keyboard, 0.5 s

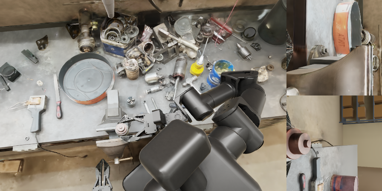R -96 759 148, -96 28 -11, -11 0 99, 52. L -191 947 31, -11 27 96, 99 0 12, 3. Camera 1001, 1 93 37, 100 -1 0

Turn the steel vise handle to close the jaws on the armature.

R> x41 L> d36 f40 w4 x1
